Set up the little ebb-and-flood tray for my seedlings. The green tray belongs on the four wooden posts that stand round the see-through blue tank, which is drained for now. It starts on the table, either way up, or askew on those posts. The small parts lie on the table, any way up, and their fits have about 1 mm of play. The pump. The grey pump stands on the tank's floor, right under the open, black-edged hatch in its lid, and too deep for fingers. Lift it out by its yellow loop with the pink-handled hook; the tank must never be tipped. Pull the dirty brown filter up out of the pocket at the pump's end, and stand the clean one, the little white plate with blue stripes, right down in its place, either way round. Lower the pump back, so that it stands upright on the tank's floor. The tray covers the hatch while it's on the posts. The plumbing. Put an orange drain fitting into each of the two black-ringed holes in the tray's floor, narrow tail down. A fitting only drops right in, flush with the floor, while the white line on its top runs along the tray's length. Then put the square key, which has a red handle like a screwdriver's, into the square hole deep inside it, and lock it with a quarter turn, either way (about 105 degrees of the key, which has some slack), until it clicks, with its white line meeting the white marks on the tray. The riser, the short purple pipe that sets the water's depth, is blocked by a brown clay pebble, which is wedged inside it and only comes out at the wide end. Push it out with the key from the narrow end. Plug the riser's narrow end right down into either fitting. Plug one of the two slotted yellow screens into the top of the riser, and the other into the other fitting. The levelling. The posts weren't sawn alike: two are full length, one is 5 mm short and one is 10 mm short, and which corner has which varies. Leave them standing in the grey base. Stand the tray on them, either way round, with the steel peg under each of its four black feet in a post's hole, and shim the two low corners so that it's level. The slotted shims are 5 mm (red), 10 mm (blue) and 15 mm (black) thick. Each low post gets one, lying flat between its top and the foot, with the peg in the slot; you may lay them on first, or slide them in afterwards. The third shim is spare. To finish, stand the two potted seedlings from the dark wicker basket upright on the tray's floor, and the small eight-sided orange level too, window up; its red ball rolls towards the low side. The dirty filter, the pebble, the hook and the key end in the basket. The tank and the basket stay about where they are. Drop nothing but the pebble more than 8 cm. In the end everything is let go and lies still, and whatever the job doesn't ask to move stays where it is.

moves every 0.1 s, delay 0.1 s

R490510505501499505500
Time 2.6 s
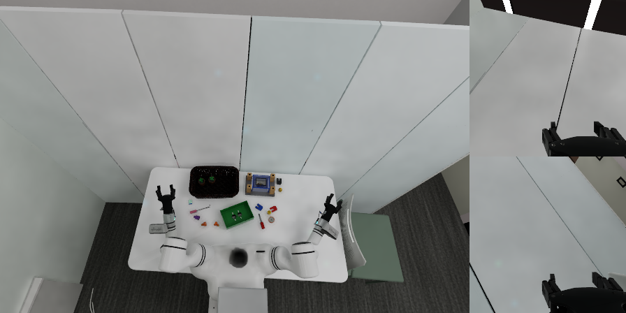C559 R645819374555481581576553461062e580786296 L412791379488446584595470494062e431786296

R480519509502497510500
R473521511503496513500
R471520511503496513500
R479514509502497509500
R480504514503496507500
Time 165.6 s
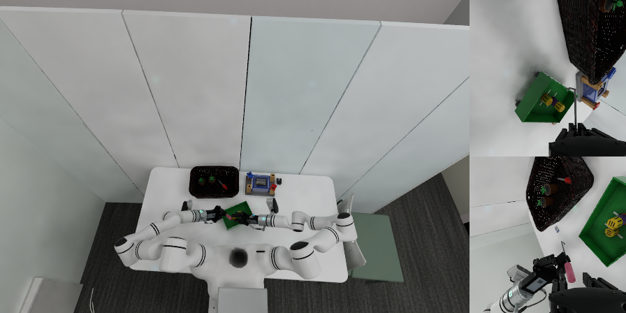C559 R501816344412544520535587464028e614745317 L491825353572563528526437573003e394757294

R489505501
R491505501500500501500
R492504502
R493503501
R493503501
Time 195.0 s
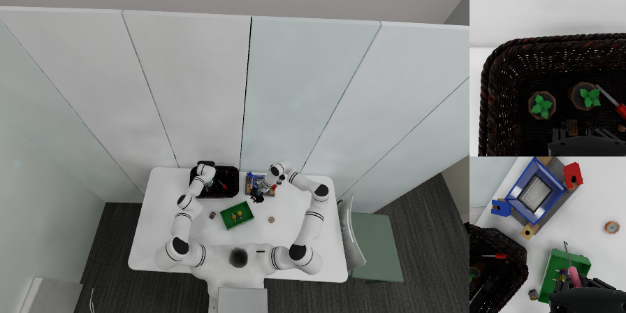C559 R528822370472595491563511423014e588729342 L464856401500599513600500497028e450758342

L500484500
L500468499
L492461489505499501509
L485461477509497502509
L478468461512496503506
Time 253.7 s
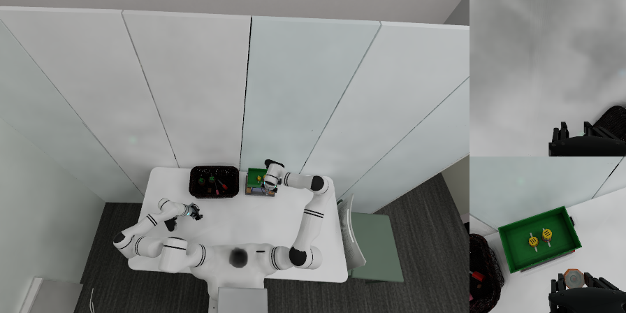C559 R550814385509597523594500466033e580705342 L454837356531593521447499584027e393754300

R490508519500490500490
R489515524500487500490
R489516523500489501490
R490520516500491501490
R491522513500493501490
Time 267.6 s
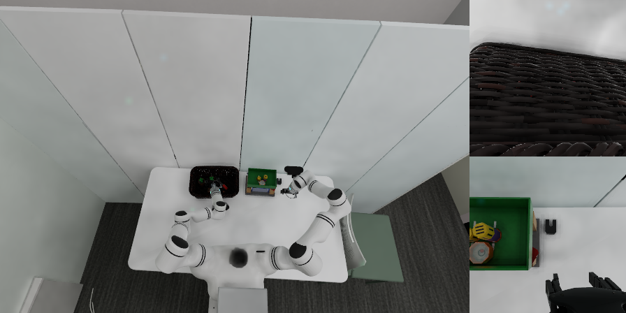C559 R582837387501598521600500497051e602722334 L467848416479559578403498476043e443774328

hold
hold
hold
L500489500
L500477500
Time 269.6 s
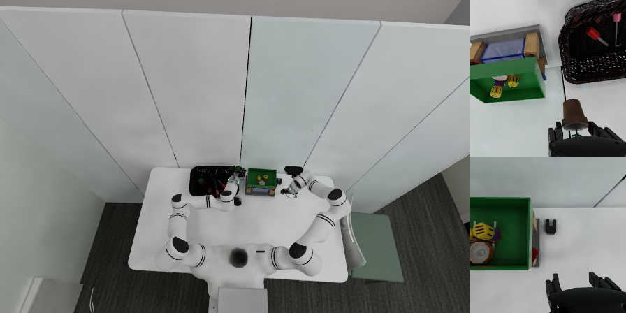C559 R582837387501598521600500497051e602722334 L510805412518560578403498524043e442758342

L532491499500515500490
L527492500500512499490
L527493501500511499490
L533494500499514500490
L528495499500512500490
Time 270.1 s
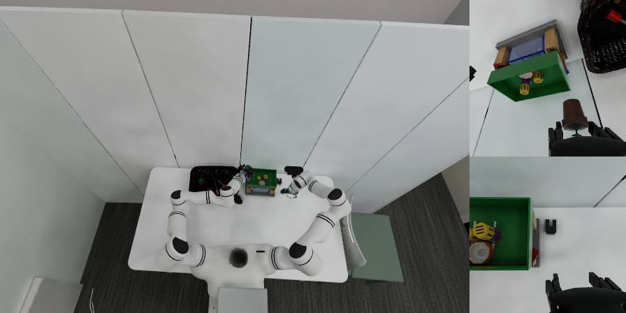C559 R582837387501598521600500497051e602722334 L524802411535560571411498546043e442753344

L527496500500511500490e505496502
L533500499499514500490
L529499497499511498490
L529502497500511499490
L532507498500513500490
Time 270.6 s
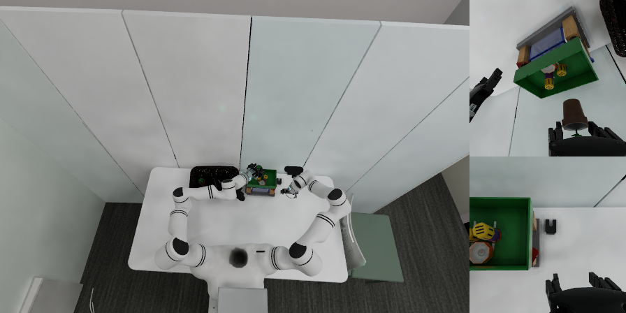C559 R582837387501598521600500497051e602722334 L538801411550561562423499563043e445750346

L532506497499511499490
L531511496499507499490
L531518497500505500490
L533522494500505500490
L523512494499503499490
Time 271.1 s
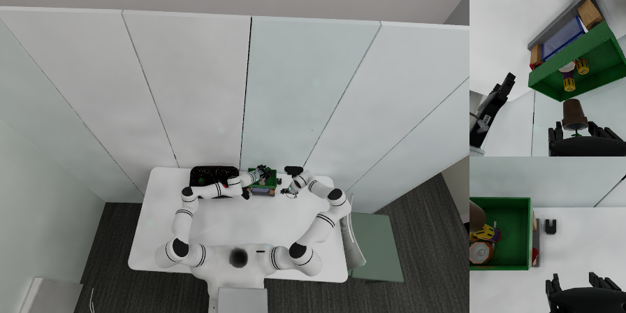C559 R582837387501598521600500497051e602722334 L553808410558561555432498574043e454749346

L515514495
L510518499
L510520497
L510512496
L506510498
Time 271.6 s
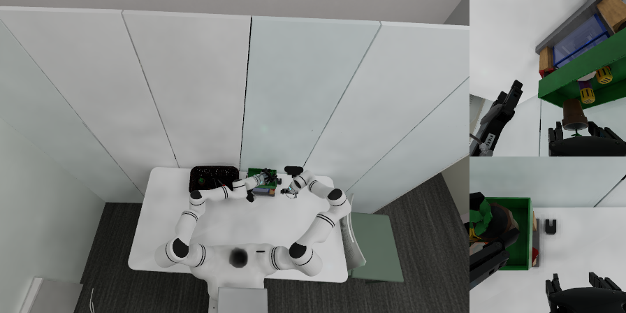C559 R582837387501598521600500497051e602722334 L559816409559561553433500574043e462753343

L503510499
L502510498
L502508498
L500508499e503496501
L500507500e503495502
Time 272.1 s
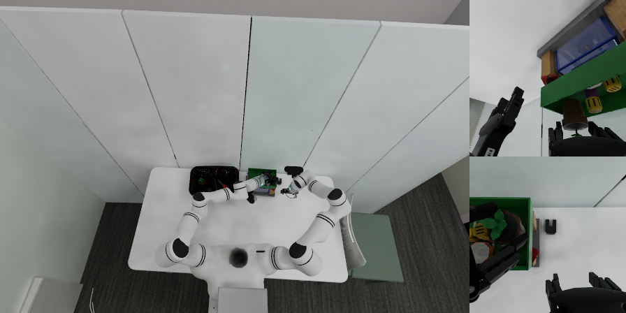C559 R582837387501598521600500497051e602722334 L560821408559561553434500575043e464754342

L501500502
L501501501
L501504500
L501505499
L501502499500501500519
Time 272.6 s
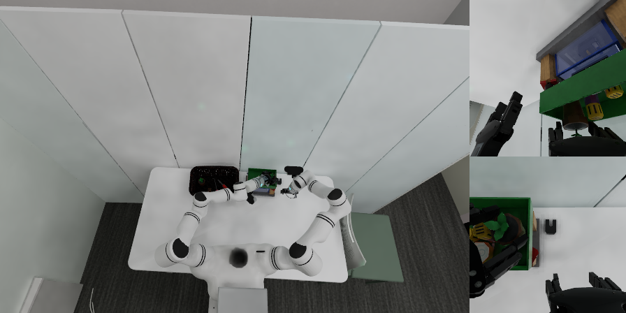C559 R582837387501598521600500497051e602722334 L559823409559561553433500575043e465754342

L501501499500500500519
L500500501500500500517
hold
hold
hold
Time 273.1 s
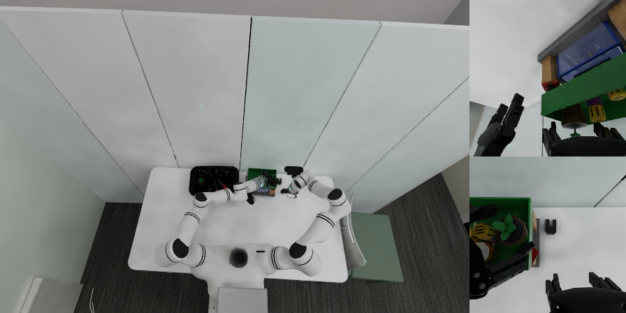C559 R582837387501598521600500497051e602722334 L560823408560561552434500575061e465754342

hold
hold
hold
hold
hold
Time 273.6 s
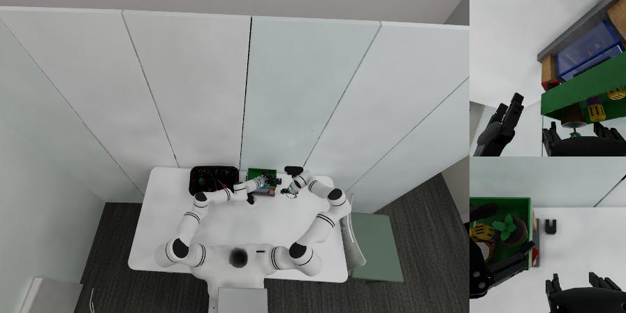C559 R582837387501598521600500497051e602722334 L560823409560561552434500575061e465754342

hold
hold
hold
hold
hold
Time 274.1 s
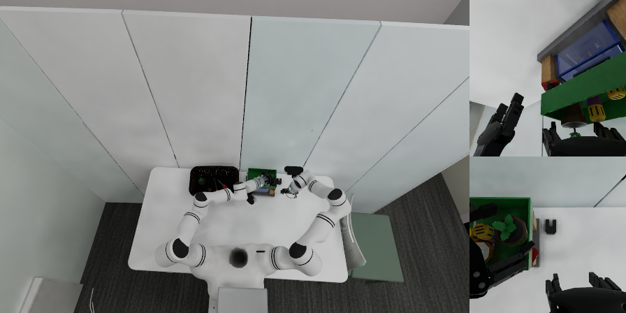C559 R582837387501598521600500497051e602722334 L560823409560561552434500575061e465754342

hold
hold
hold
hold
hold
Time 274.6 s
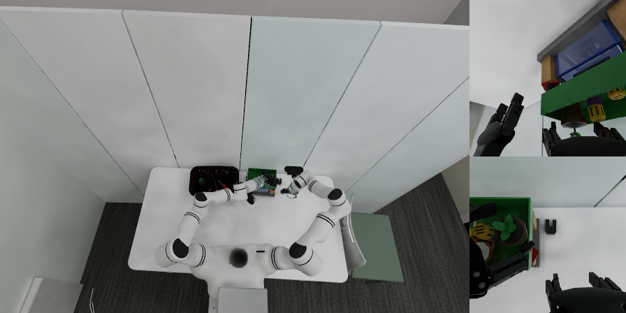C559 R582837387501598521600500497051e602722334 L560823409560561552434500575061e465754342

hold
hold
hold
hold
hold
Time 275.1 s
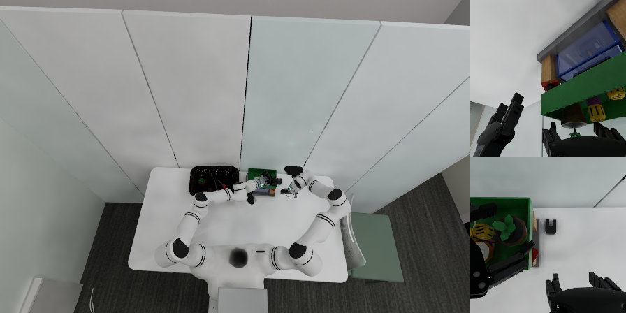C559 R582837387501598521600500497051e602722334 L560823409560561552434500575061e465754342

hold
hold
hold
hold
hold
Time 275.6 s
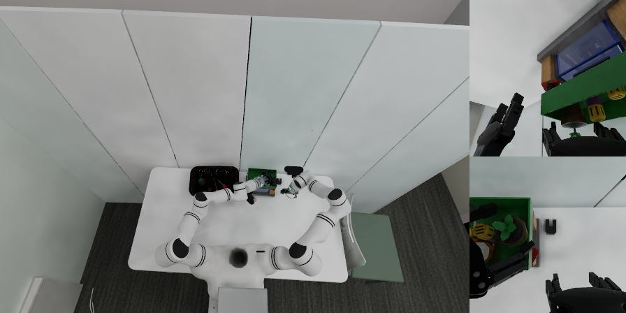C559 R582837387501598521600500497051e602722334 L560823409560561552434500575061e465754342

hold
hold
hold
hold
hold
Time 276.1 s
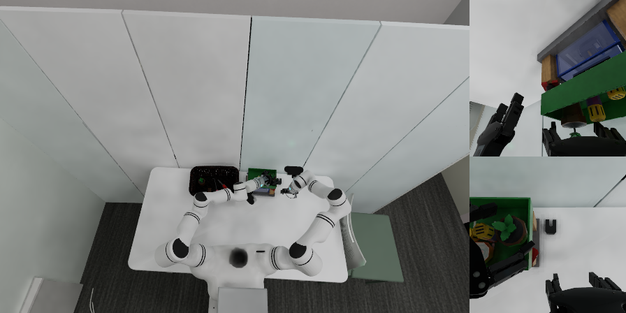C559 R582837387501598521600500497051e602722334 L560823409560561552434500575061e464753342

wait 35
L495488496
L491477491
L476477495498495501500
L464484499495490502500
L460495502493486503500
L459503504492485503500
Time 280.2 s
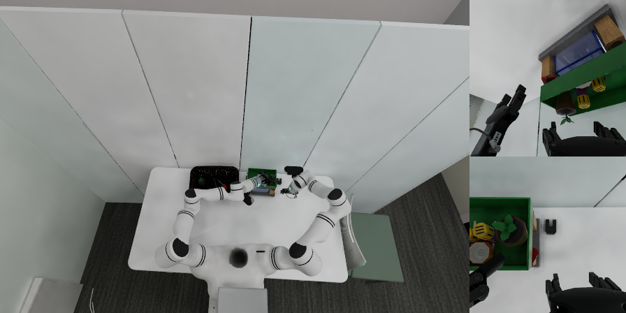C559 R582837387501598521600500497051e602722334 L551814405555564554428503570061e455751345

L473504502495490502500
L474504502495490501500
L468505500493487501500
L474504501495490501500
L474504501496490501500
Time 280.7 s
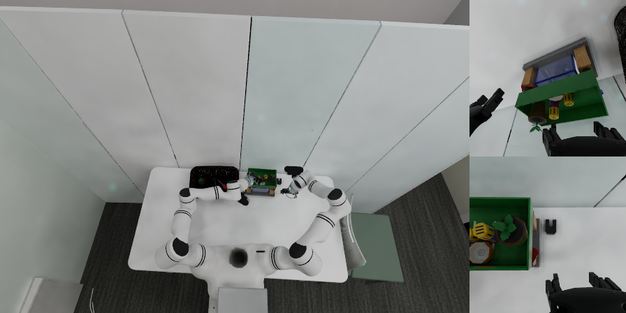C559 R582837387501598521600500497051e602722334 L536816406541572556415507553061e450751346

L468506500494486501500
L474505501496489502500
L475505501496490502500
L469506500495486501500
L475505500496489501500
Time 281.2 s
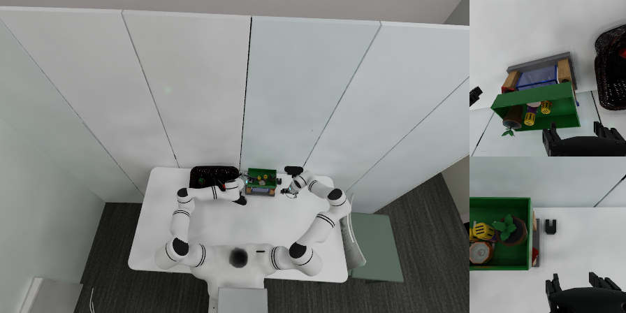C559 R582837387501598521600500497051e602722334 L522819407527577557406508534061e448751346

L475505500497490501500
L469507500496486501500e497508496
L474506501497489502500e498508496
L476508498497489501500
L470510498497486501500
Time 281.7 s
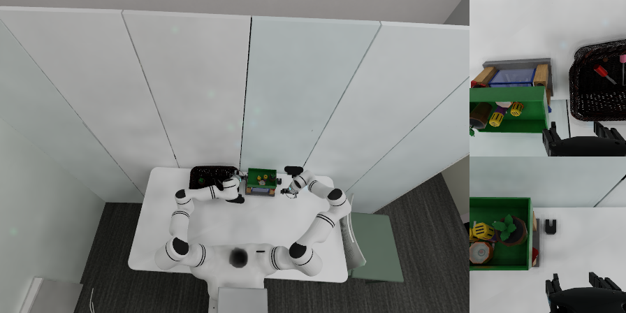C559 R582837387501598521600500497051e602722334 L509821408514581557401507513061e447753345

L475508499498489501500
L476508500498489501500
L470510500498486501500
L475508499498489502500
L476509498498489501500
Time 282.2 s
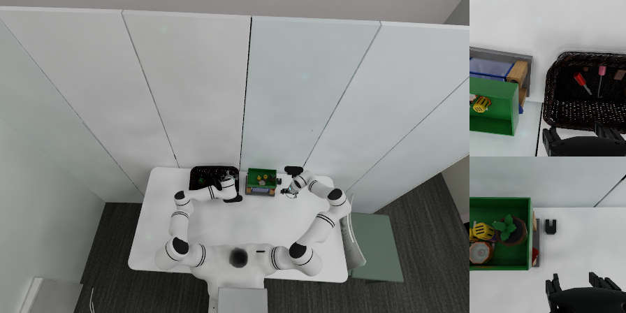C559 R582837387501598521600500497051e602722334 L495826409499583555401505491061e446755344

L471511499499485501500
L475509499499489502500
L477509499499489502500
L470512499500486502500
L476510499500489502500e501509495
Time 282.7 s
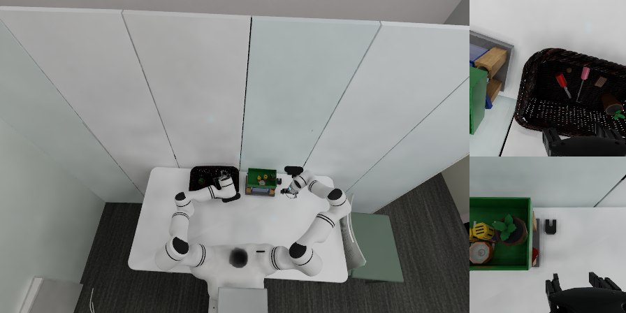C559 R582837387501598521600500497051e602722334 L481830409485584553405502469061e446757343

L476511498500489501500
L471513498501486501500
L475511498500489502500
L478510498500490502500
L476511498501488502500
